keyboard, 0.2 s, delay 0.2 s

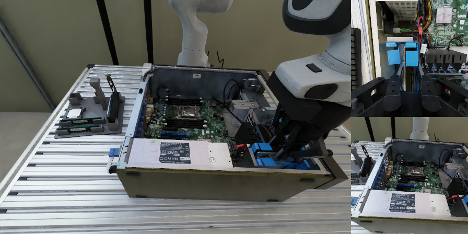R 247 280 187, -1 100 -1, 1 1 100, 24. Camera 453, 4 72 69, 100 -5 0

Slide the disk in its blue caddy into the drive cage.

> x20
